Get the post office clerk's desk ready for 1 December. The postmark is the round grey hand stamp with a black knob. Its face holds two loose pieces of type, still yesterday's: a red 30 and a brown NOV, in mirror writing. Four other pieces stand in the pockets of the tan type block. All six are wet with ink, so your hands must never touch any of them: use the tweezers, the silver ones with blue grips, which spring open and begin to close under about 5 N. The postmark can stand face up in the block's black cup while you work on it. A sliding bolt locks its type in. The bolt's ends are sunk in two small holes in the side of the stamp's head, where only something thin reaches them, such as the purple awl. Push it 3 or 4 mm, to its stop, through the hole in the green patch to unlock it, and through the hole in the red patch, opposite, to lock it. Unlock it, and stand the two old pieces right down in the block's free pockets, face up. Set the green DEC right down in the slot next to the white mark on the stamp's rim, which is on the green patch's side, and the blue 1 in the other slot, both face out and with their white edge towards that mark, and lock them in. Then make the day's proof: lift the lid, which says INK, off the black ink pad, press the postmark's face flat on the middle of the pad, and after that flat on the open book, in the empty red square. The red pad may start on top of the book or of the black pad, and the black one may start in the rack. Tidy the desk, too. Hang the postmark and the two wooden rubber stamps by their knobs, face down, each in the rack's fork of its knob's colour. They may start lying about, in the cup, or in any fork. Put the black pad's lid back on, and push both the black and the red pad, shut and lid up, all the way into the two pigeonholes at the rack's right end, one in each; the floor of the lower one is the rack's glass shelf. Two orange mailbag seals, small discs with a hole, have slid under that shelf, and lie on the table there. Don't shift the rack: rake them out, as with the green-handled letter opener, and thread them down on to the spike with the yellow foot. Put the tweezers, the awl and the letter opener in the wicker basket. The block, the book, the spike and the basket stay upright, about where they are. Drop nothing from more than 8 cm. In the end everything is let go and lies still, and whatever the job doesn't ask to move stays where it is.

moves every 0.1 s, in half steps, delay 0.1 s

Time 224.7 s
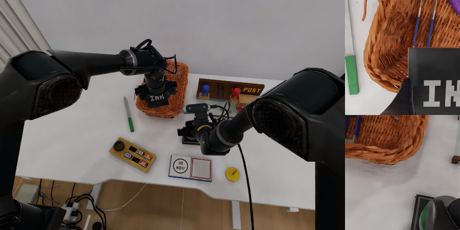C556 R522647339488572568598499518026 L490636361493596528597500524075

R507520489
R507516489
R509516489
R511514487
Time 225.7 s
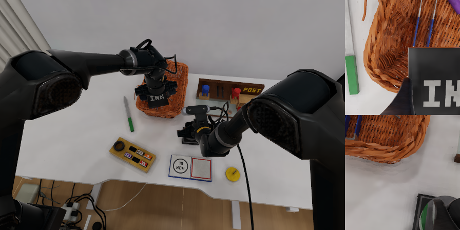C556 R522649339487571569598500518026 L490636361493596528597500524075

R507512489
R507512491
R507510491
R505510491
R505510491
R503510492
R503508492
R503508494
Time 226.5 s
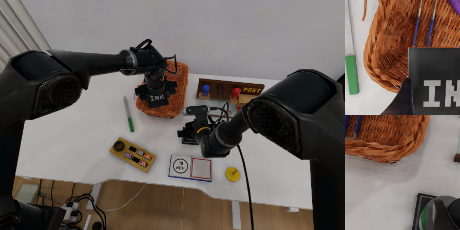C556 R522649339487571569598500518026 L490636361493596528597500524075

R504506496
R502506496
R502506496
R502506496
R502506496
R502506496
R502506496
R502506496
R502504496
R502504498
R502504496
R502504498
R502504498
R502504498
R502500498
R500496498
R500490500
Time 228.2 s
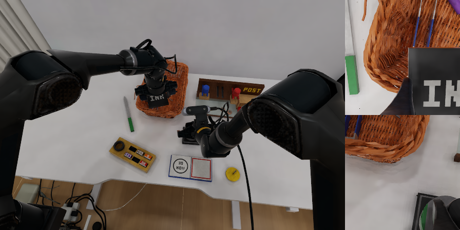C556 R522649339487571569598500519026 L490636361493596528597500524075

R498482502
R497470506
R495458509
R495436513
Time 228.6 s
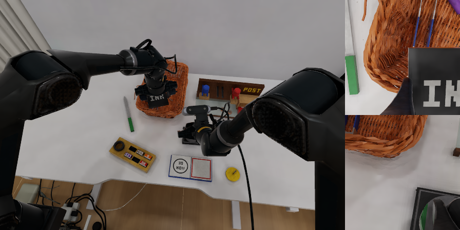C556 R523648336488575565598500518026 L490636361493596528597500524075

R494412519510500501490
R496402500516502500490
R497390488523504503490
R500412448527504505490
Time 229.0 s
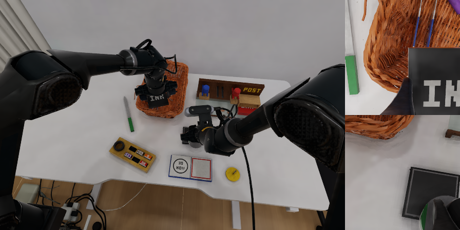C556 R525645330490581558599500517026 L490636361493596528597500524075

R504436417527506505490
R509456402529508507490
R507460405529510509490
R498474450531510510490
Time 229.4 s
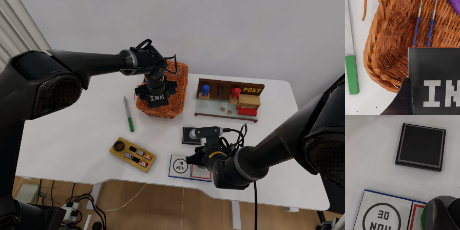C556 R531644305494581558599496515026 L490636361493596528597500524075

R487490491530506513490
R475496525530504515490
R466494536528500515490
R460480539526496513490
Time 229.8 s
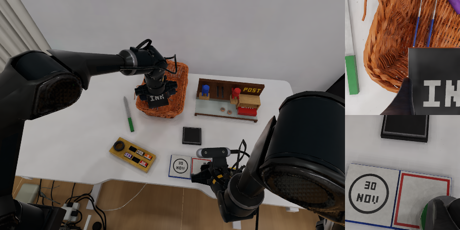C556 R534648299498579561600496509026 L490636361493596528597500524075

R460472539524494513490
R462472533520494512490
R462472533517494510490
R461472531517494510490
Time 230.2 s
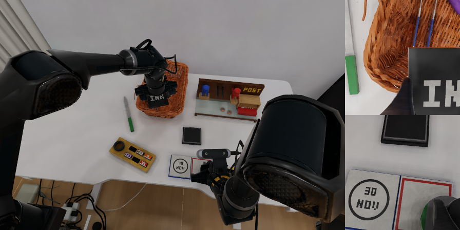C556 R533649300497577563600497508026 L490636361493596528597500524075

R461472531517492510490
R467472528515494508490
R473474525515496508490
R482480518511498507490
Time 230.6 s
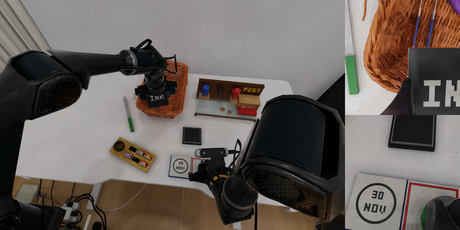C556 R531647302494575566599499510026 L490636361493596528597500524075

R489484511508498503490
R495490505
R498494502
hold
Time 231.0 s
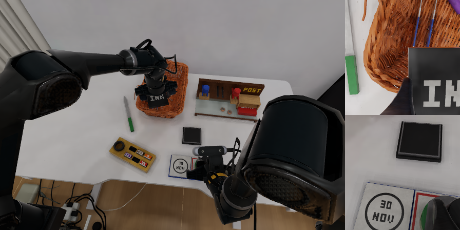C556 R529645304492572568599500511026 L490636361493596528597500524075

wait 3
R502506502498502500490
R502512504496502500490
R503518506494502501490
R504522504494502499490
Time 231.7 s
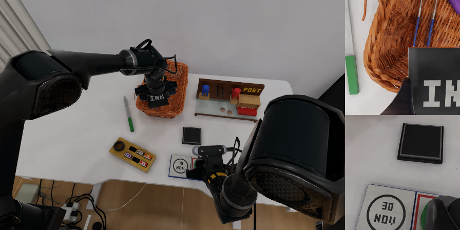C556 R529646304492572569599500512026 L490636361493596528597500524075

R506524499494500499490
R506522497494500499490
R507522493
R507520491
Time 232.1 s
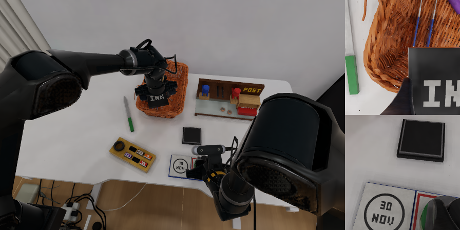C556 R529648304492574567599499513026 L490636361493596528597500524075

R507518493
R509516493
R509514493
R507514491
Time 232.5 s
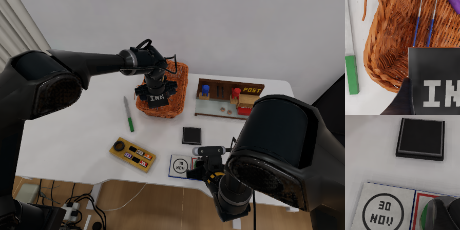C556 R529649305492573568599500512026 L490636361493596528597500524076

R507514491
R507514491
R507514491
R507514491
R507512491
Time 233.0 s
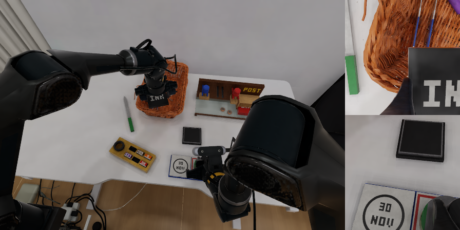C556 R529649305492572569599501512026 L490636361493596528597500524076

R505512491494502499490
R505512491494502499490
R505512491494502499490
R505512491
R505512491
R505512491
R505506491
R505502493
R504496496494502499490
R502488496494502499490
R502472498
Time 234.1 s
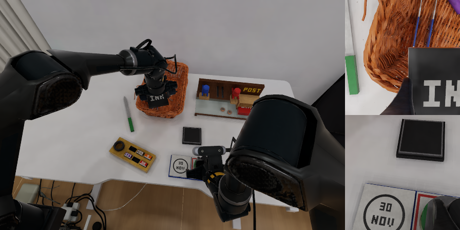C556 R529649304491574567599501512026 L490636361493596528597500524076

R502458502
R503436506
R507424505
R523432540504504498490
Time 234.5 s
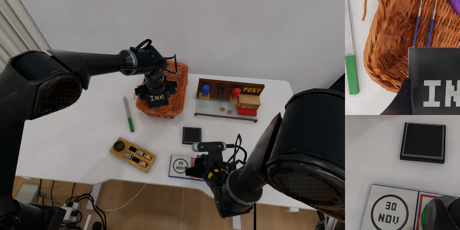C556 R528641305491575566599502511026 L490636361493596528597500524076

R537446574504506496490
R552470617504510496490
R548484647506512499490
R548490664508512501490
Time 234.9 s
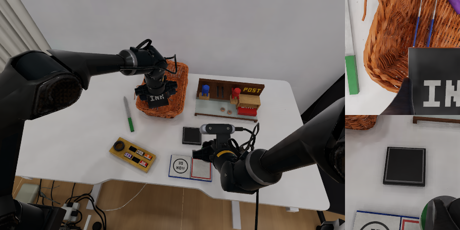C556 R535637316497575566600500504026 L490636361493596528597500524076

R552496665506510499490
R554498663506510499490
R556498663506510497490
R550496647506508497490
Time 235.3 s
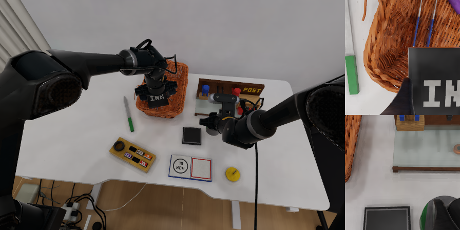C556 R544639343502574567600502496026 L490636361493596528597500524076

R546492632504508498490
R532488597504506500490
R521486572
R509484541
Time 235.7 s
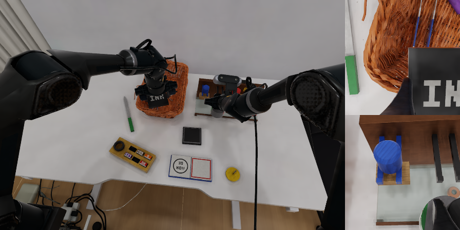C556 R551641363505574567600501491026 L490636361493596528597500524076

R503482524
R502480516
R504478516
R504478516
